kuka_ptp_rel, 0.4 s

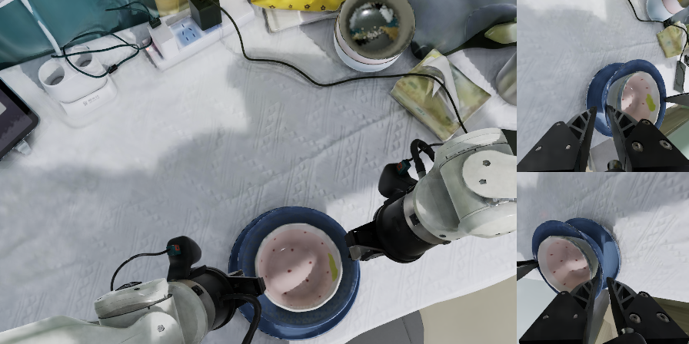R joints -36 -5 6 -137 152 28 -47, 196 -139 115, -5 45 -89, -17 -89 -43, 16. L joints -12 -40 43 -139 -146 -2 39, 227 38 112, 13 -42 -90, -15 -90 40, 17. Camera 169 25 965, 22 -9 -97, -36 -93 0

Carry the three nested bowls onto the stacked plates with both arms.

R: PTP_REL {A1 1.83, A2 3.60, A3 1.75, A4 -1.28, A5 3.30, A6 2.93, A7 -1.14}
R: GRIP(29.8)
L: PTP_REL {A1 -3.66, A2 3.76, A3 -0.43, A4 -1.63, A5 -2.07, A6 3.83, A7 0.72}
L: GRIP(30.5)
